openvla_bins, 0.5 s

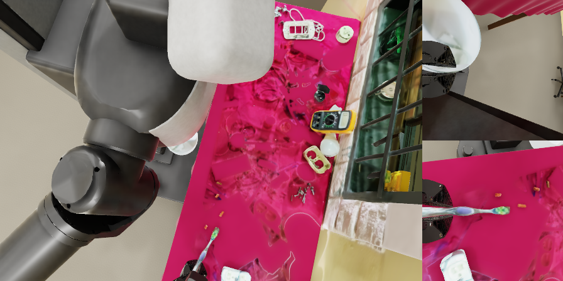R -40 382 875, 24 -21 95, 86 51 -10, 12. L -160 -32 1040, -43 73 53, -82 -56 10, 5. Camera 967, 0 -18 -98

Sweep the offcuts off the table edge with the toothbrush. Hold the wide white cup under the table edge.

128 128 128 128 128 128 0 111 232 113 127 129 129 0
